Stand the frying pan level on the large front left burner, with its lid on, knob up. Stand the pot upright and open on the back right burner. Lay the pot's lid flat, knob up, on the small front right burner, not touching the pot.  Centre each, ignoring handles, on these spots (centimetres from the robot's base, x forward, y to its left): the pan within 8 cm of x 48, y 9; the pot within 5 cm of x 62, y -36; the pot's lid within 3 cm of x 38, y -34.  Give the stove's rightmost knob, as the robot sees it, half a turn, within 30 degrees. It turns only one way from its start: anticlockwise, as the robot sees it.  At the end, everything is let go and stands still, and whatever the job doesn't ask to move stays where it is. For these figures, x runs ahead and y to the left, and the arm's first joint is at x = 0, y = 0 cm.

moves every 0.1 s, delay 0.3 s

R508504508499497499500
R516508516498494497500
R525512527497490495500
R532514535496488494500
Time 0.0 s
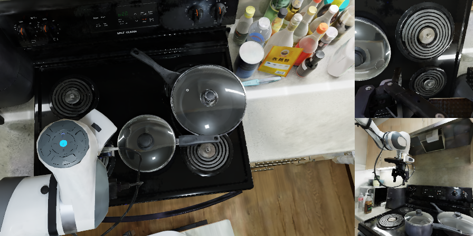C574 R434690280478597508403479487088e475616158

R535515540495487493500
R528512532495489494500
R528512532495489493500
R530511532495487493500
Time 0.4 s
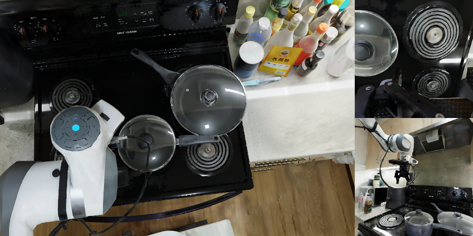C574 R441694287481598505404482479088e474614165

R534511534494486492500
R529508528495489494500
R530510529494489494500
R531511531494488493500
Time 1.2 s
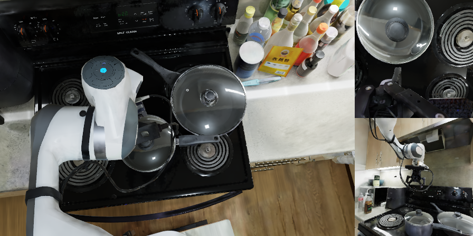C574 R457702304491600496409490460088e469613188

R535511534494486493500
R530509529495489494500
R530511530494489494500
R532511531494488493500
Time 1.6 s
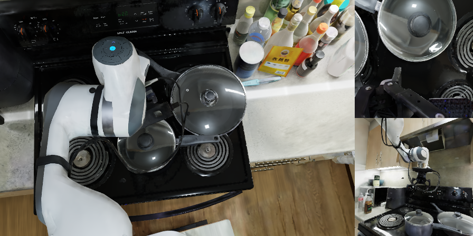C574 R464706312497600492413494451088e466615199

R535512535494487492500
R529509529495489494500
R530510530494489494500
R532511531494488493500
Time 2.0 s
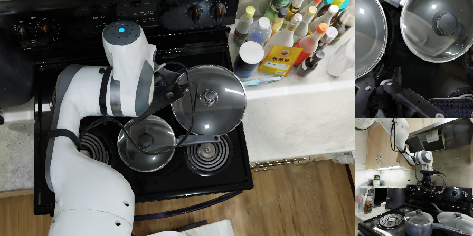C574 R472710320504599489418497442088e465618210

R535511535494486493500
R529510529494489494500
R530511530494489494500
R532511532494488493500
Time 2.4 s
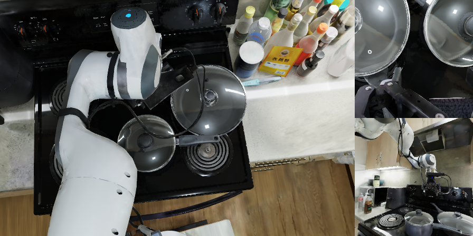C574 R480714329510599486425499434088e464623220

R534511534494487493500
R529509529495489494500
R527509527495490494500
R524508524495491495500
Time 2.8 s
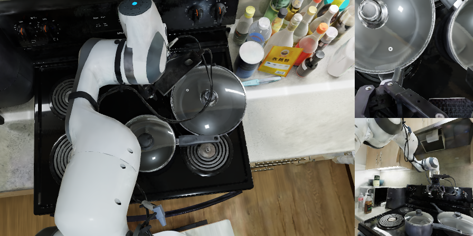C574 R488717337517597484432500427088e463629230

R521506521495492495500
R519504518496493496500
R517503515496494496500
R515502512497495497500
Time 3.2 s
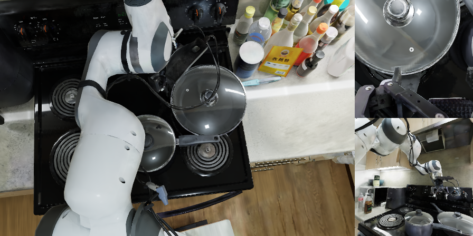C574 R494721344523596483438501421088e464636237

R513502510497496497500
R512501509497496497500
R512501508497496497500
R512502508497496498500
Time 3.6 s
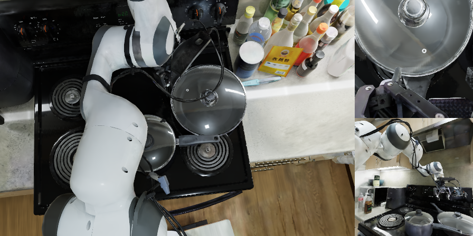C574 R497722348526595483442501419088e464640241

R510501506497497498500
R509501504497498498500
R507500502497498499500
R505499501497498499500
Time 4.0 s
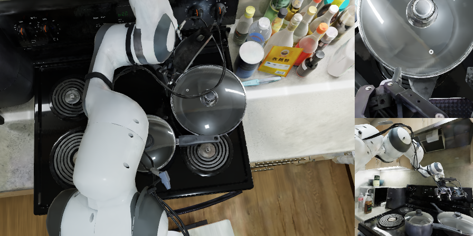C574 R499723350527595483444502417088e464642243

R505498500498498499500
R504498499
R504499499
R503500499
